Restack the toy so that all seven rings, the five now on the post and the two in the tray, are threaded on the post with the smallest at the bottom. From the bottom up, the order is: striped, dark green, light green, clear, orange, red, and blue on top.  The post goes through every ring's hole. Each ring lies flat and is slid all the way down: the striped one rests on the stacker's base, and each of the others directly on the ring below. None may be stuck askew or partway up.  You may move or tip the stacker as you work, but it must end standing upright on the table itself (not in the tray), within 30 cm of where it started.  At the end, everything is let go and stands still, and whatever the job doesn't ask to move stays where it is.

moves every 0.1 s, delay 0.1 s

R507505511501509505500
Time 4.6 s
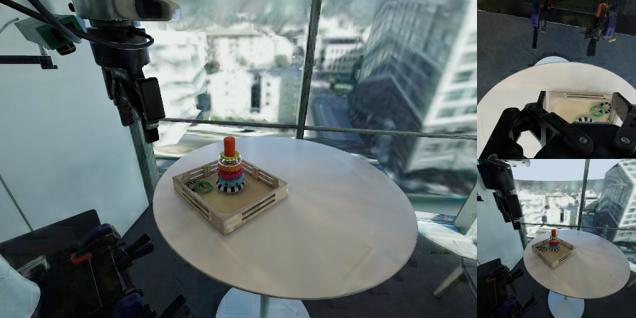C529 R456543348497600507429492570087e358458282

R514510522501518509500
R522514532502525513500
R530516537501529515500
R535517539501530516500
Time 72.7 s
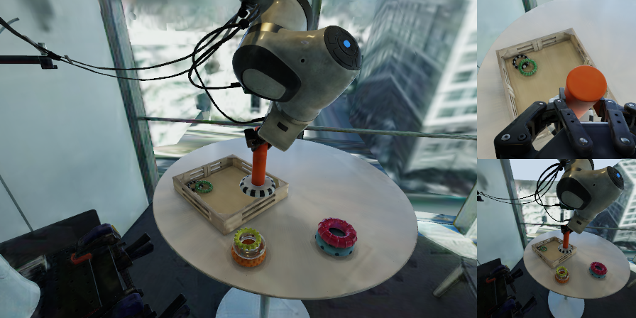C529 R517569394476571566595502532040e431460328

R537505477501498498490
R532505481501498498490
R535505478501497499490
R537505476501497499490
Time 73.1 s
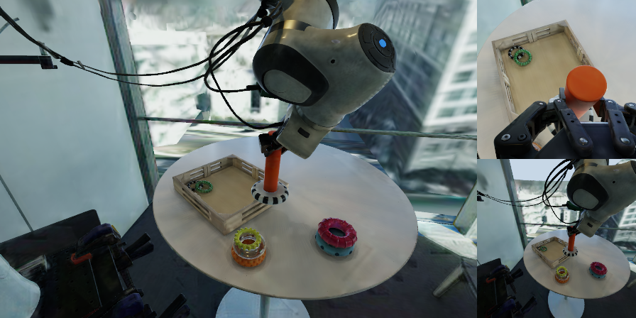C529 R524569386477571566595502531040e436463327

R532505481502497499490
R531514483502497498490
R528522485502497498490
R522531491501497499490
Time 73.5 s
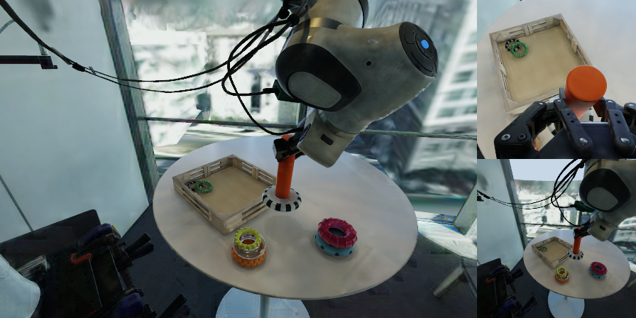C529 R531570380477571566595502531040e440466326

R516536496501497499490
R512538500502497499490
R511535503502497498490
R512527505503498498490
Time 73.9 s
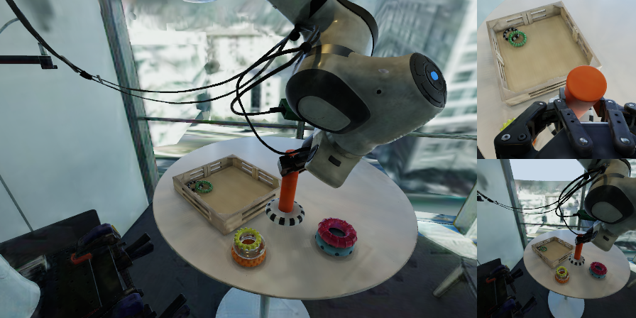C529 R532580377475572565594504533040e445470327

R513522506503499497490
R514519506503500497490
R514517506503500497490
R514516506503501496490
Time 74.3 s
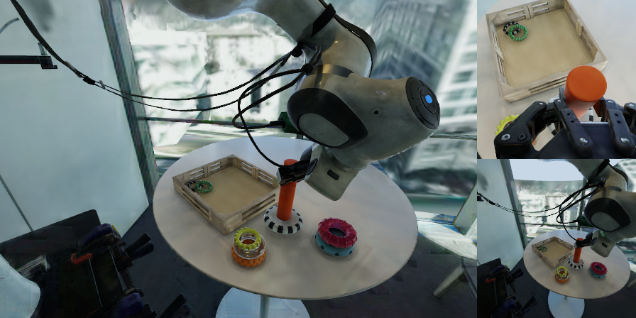C529 R532585377473572564594504534040e447473328

R513516505504501496490
R512516505504501496490
R510516504503500497490
R509516504503500497490
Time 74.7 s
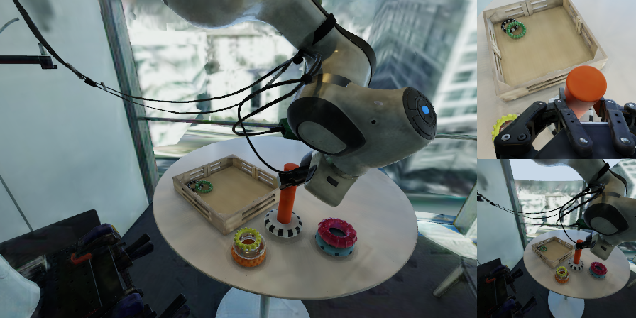C529 R532588377474572565594504534040e449474329

R510513505503500497490
R511510505503501496490
R511507505503501496490
R511506505503501496490
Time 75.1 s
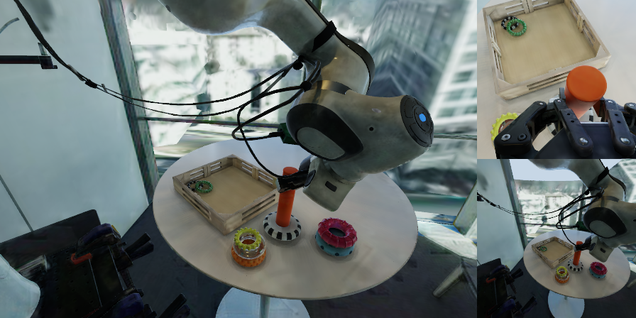C529 R532590376473572564594504534040e449475329

R511506505503501497490
R510506505504501497490
R510506505504501497540
R510506505503500497540
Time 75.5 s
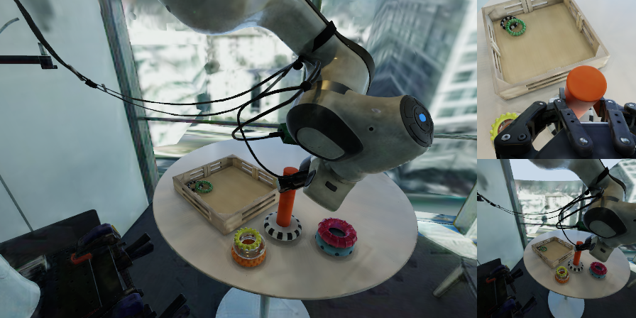C529 R532590377474572564594504534040e449475329

R510506505503500497540
R510506505503500497539
R510506505503500497530
R510506505503500497521
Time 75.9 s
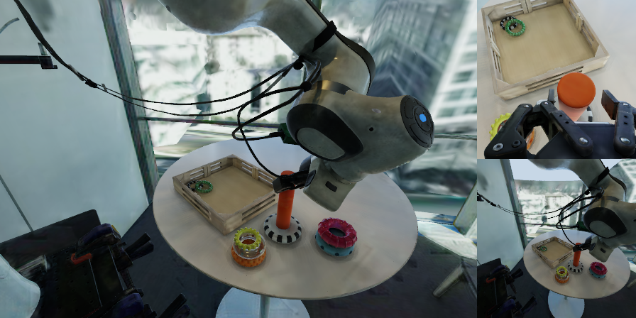C529 R532589377474572565594504534075e449475329

R509506505503500497512
R509507504503500497500
R507506502
R506505502
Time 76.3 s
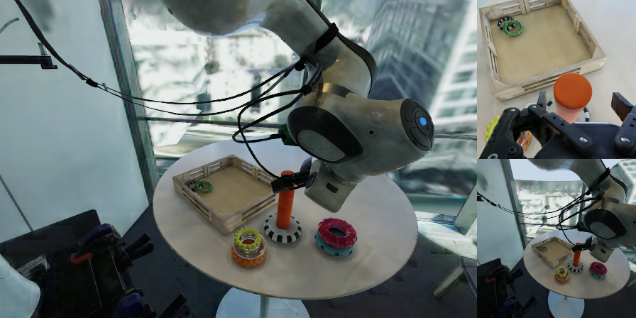C529 R533590377475571566594502534087e450476329

R505504502
R505504502
R505504502
R505504502
R505504501
R504504501
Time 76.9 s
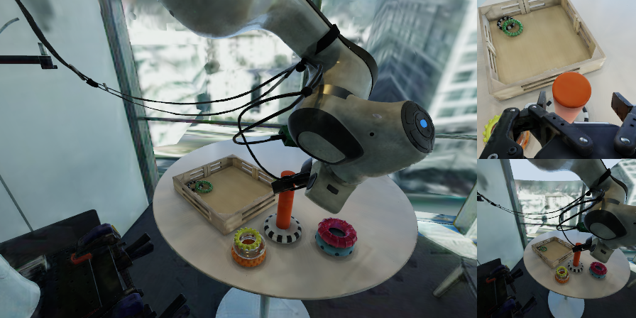C529 R534590378475571566594501534087e450476329

R504504501
R502503501
R502501501
hold
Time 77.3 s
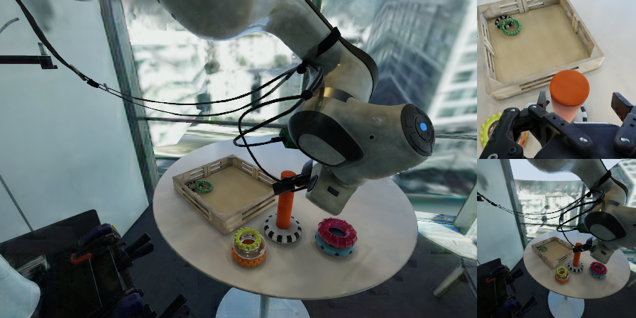C529 R534591378476570567594501534087e451477328

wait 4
R506500486
R511499472
R512486464499497500500
R509473462499492501500
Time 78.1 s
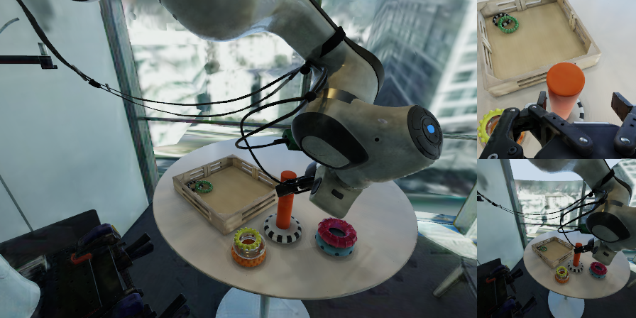C529 R537591374477571567594499533087e451477327

R491459488499486501500
R474451514498483501500
R455459538497480501500
R442468551496479500500
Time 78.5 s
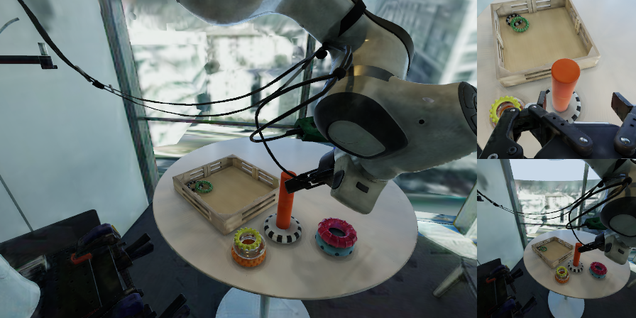C529 R536579373469570564589497545087e450476326

R433485554496480501500
R427498551496481501500
R425511545496481501500
R427519540496482500500
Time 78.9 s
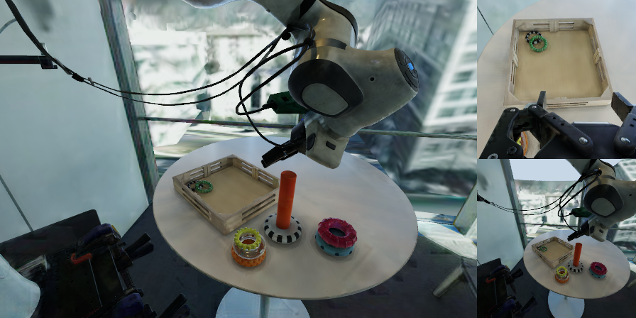C529 R522576391458571557579498561087e446472332

R430527536496482499500
R432531534497482499500
R434536531497481498500
R437540530497481498500
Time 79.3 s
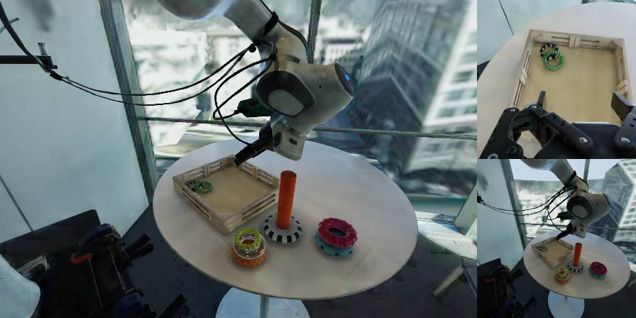C529 R500585408447571547565499576087e442473340

R439545528497481498491
R441549527496481498492
R444551523496481498494
R447552520497481498500
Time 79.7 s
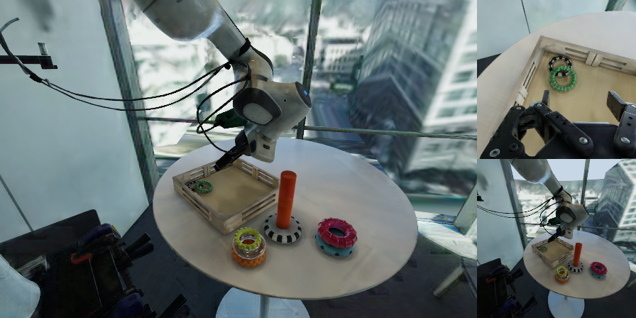C529 R482599421441572536550499586079e441476347

R456546514497483498500
R465540509497486498500
R481525502498490498500
R493513498498494498500
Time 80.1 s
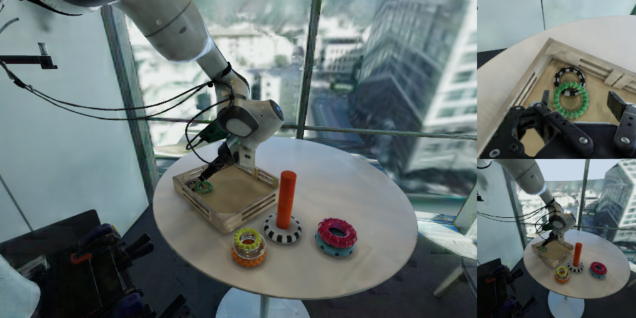C529 R469611427437573526538499593079e441481354

R501504495498497498500
R504500494498498498500
R503500493498498498500
R502500492498498498500
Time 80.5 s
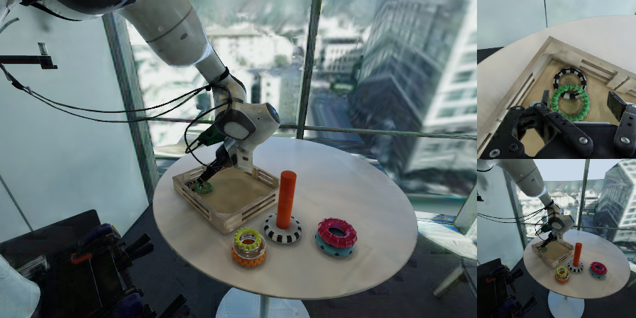C529 R469612427437573526537499593079e441483355

R501500492498498499500
R501500492498498499500
R501500492498498499500
R500500492498498499500
R500500492498498499500
R500500492497498499500
R500500492497498499500
R492508496497499499500
R485514499
R485514499
R481517500498500499500
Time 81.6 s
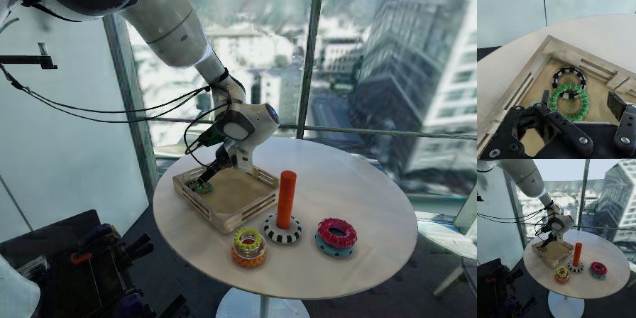C529 R468615428437573526536499593079e441484356

R481516500498501499500
R482515500
R485511498498502500500
R487509497
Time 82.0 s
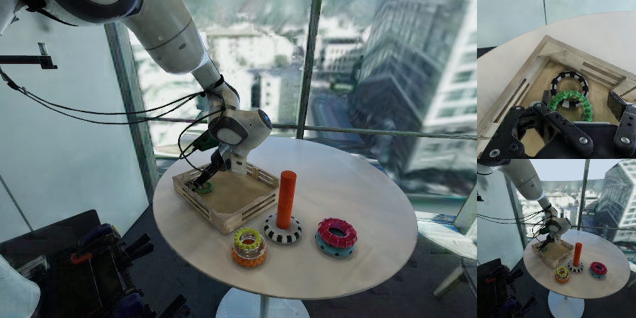C529 R464619430437574526537499593079e441485357

R489508496
R490508495
R490507495
R490508495
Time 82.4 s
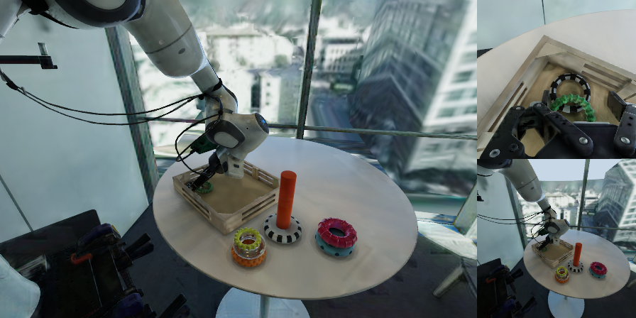C529 R462621431437573526538499592079e441486358

R490508496
R491508496
R492506495
R493504494
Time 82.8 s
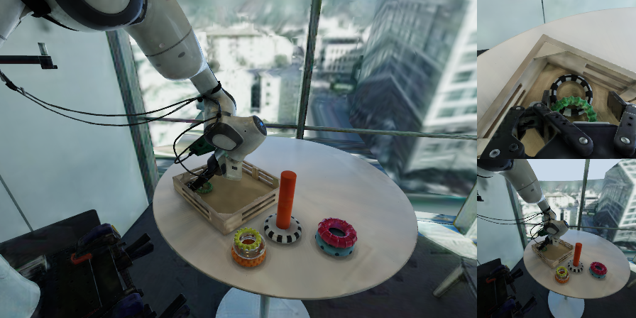C529 R461623431437573526539500592079e441487359

R494502494
R495501494
R495501494
R495501494
R495501494
R495501494
R495500495
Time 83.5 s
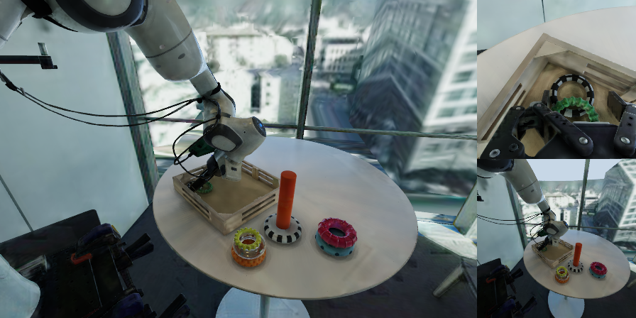C529 R461624431437573526539500592079e441487359

R496499496
R498498496
R500497497
R500497496
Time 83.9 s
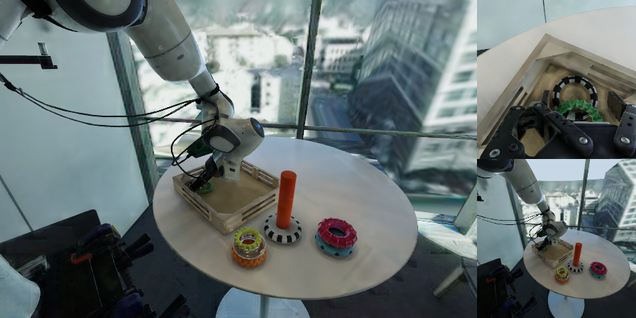C529 R460625431437574526538500592079e440487359

R500497496
R500497496
R500497496
R500497496
R500497496
R500497497
R500497498
R499497500
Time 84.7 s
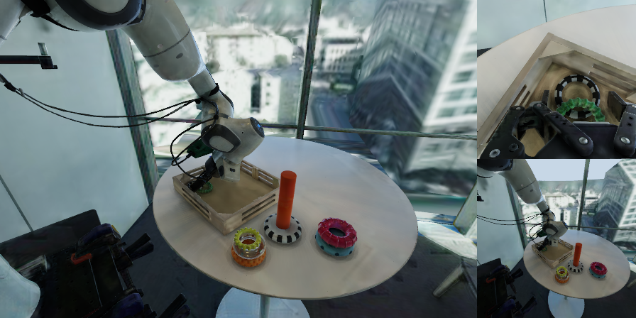C529 R460624430438574525538501592079e440487359

R499498501
R499498501
hold
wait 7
R500500500500500500460
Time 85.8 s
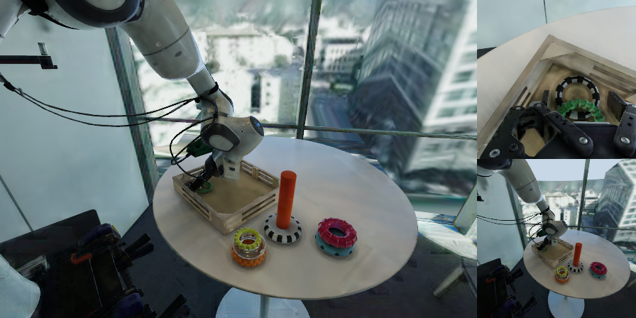C529 R460624430438574525538500592079e439486359

R500500500500500500460
R500500500500500500460
R500500500500500500469
R500501500500500500474
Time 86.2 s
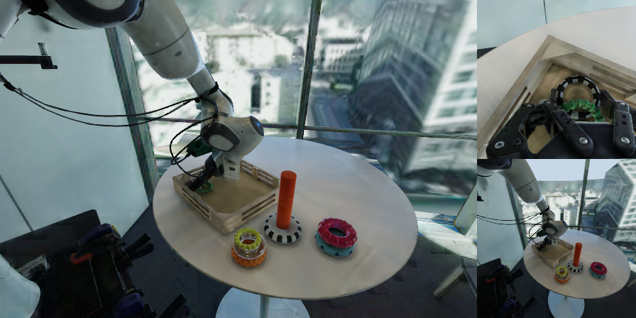C529 R460624430438574525538500592061e439486359

R500501500500500500474
R500500500500500500474
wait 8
R498492497
R496485493
R496472493
R497463494
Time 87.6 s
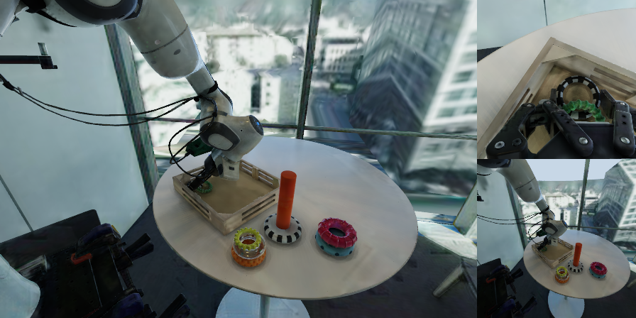C529 R459622429438574525538500592061e439484358

R500454493500502500490
R502450491499504501490
R514444481498509502490
R526439472498513502490
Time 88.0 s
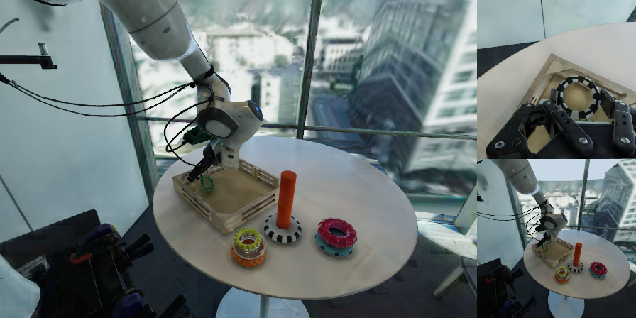C529 R460611429440575528540498592061e435477354

R538439464498517503490
R545440458499519503490
R548445456499520503490
R549449457499520503490
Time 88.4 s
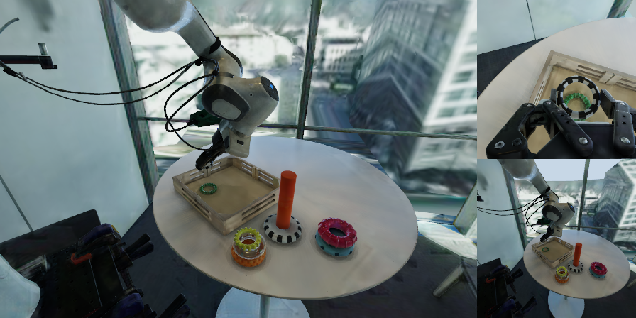C529 R476592417447576538556498583061e431466344

R550453458499520504490
R551456459499519504490
R553459459499519504490
R555461460500519504490
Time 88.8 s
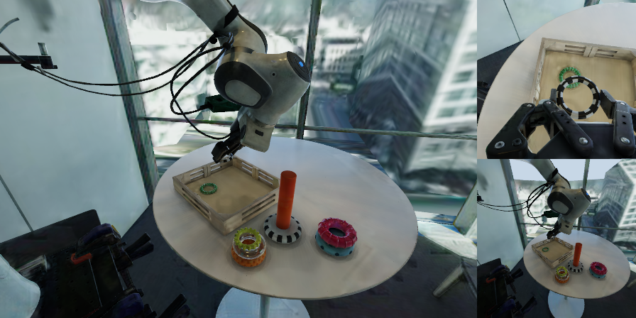C529 R492580403456576547572498570061e430461334

R558463461500519503490
R561465461500519503490
R564469461500519504490
R565472460500519504490
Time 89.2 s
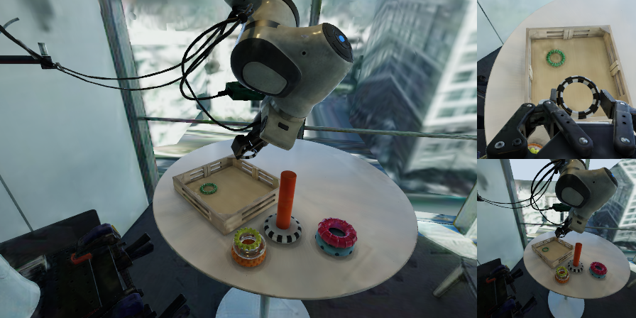C529 R510570389467576556584497554061e430459328

R564482462500517504490
R562492465499516504490
R548508476499512504490
R535520487499509504490
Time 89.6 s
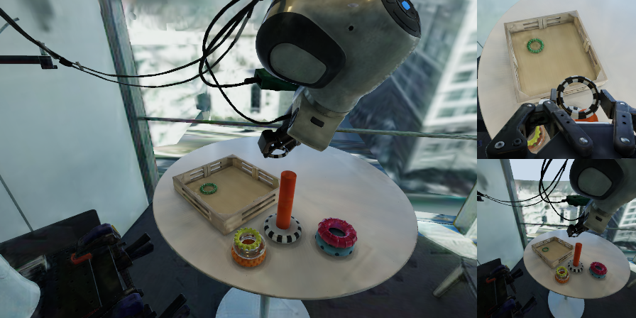C529 R526564375478576561593496537061e433460325

R522526497499505504490
R515527503499502504490
R514520504
R513512504
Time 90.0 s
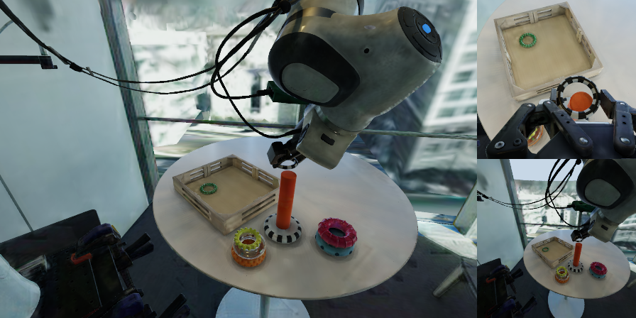C529 R528571374478575562594500534061e437463325

R513506504
R512503504
R512503504
R511503503
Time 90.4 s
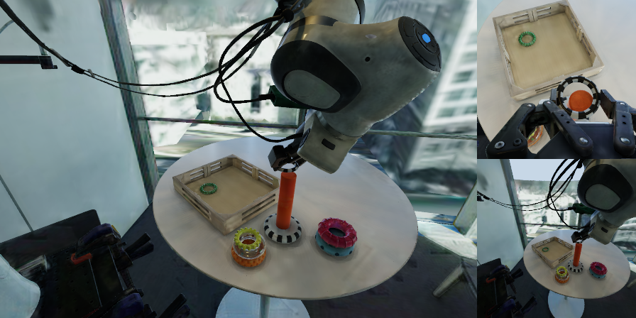C529 R529571374478575562594500534061e438464326

R509504503
R508503502
R507503502
R507502502
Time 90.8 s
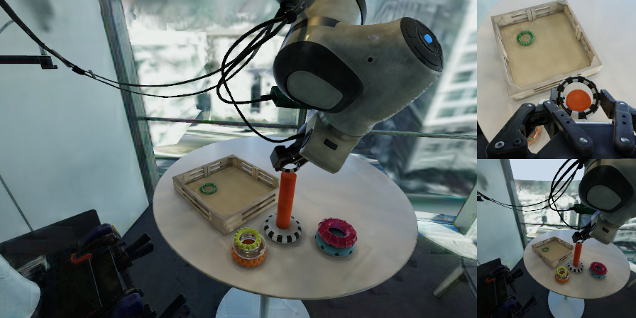C529 R530572374478576562594499534061e439465326

R506502502
R506502502
R506502502
R506502502
R506502502
R505502502
R503501502
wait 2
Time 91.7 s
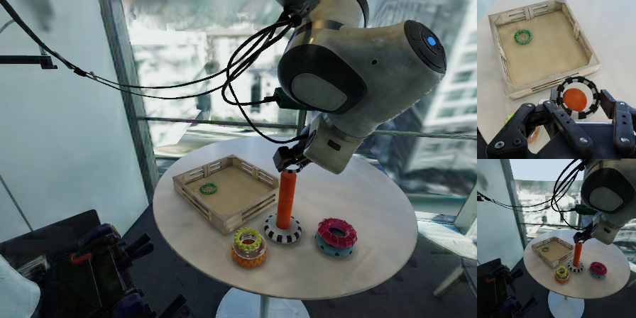C529 R532573375478576562594500534061e440466327

R499498500
R498498499
R498499499
hold
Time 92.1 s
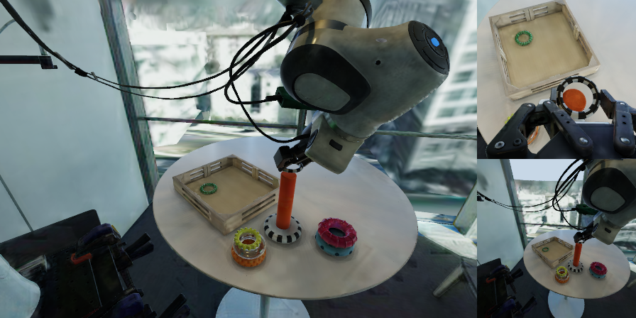C529 R532572375478575562594500534061e440466327

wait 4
R500505500
R501510500
R502516500
R502520500
R505527501
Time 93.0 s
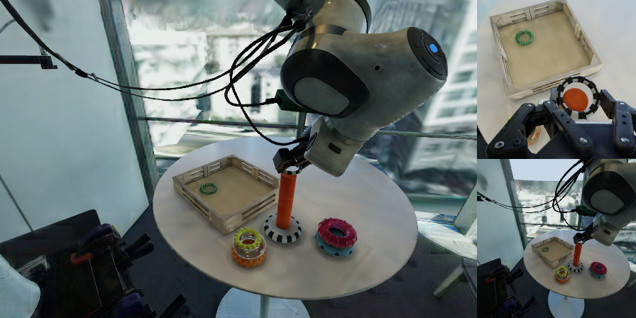C529 R531575375476575562594502533061e442467327

R508532502
R509541501500500497490
R509548501500500496490
R509538500500500496490
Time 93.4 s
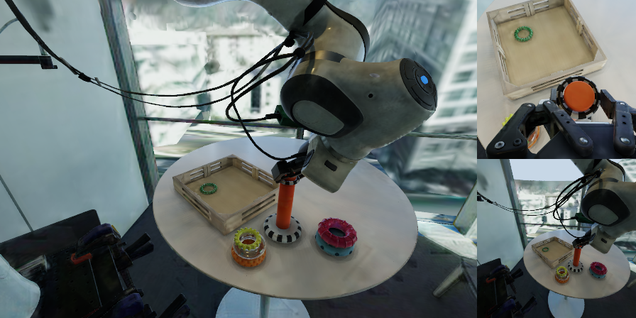C529 R531583375476575562594503533061e445470328

R508539500500499496490
R509540500500499496490
R509531500500499496490
R508537500499499496490
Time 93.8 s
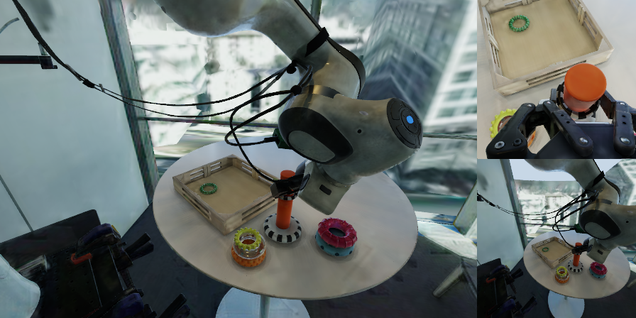C529 R531595375476574562594503533061e449476330

R508539500499500496490
R508533500499500496490
R508533499500499497490
R508530499500499497490
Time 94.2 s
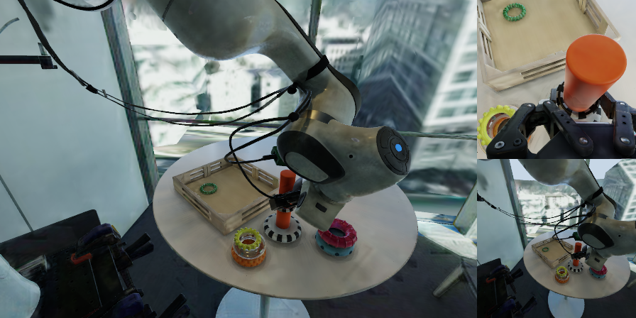C529 R531605376476575562594503533061e453480331

R508528499500499496490
R508525499500500496490
R506521499499500496490
R504517498499499496490
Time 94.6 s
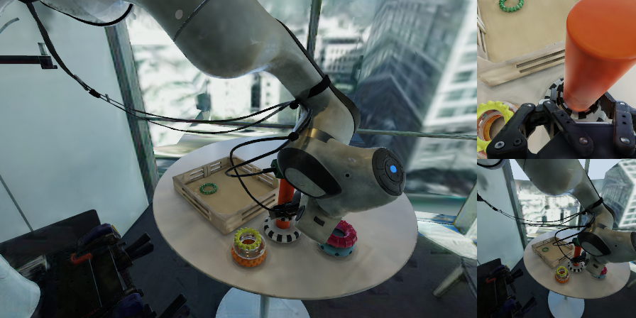C529 R531611375476574562594503533061e455484332

R503514497499499496490
R502513497500499496490
R503511497500500496490
R503512497499500496490
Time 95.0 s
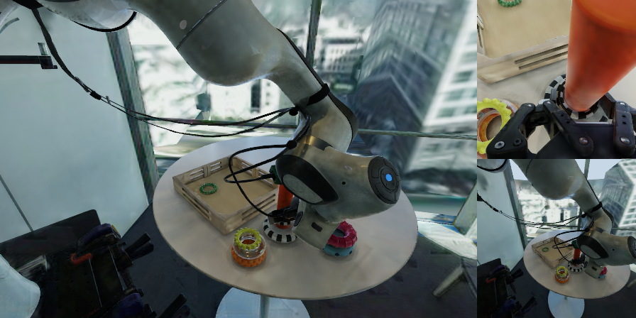C529 R530614375476574562594503533061e456486332

R503513497499500496490
R503511497499499496490
R503509498499499496520
R504507498499499496520
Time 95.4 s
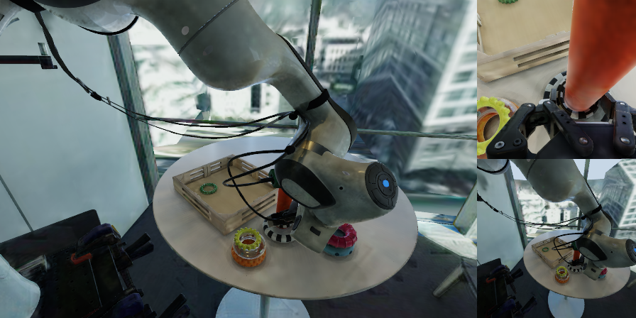C529 R530616375476574562594503533061e457487332

R504505498499499496520
R505505498499500496512
R505505497499500496500
R505505497499500496500
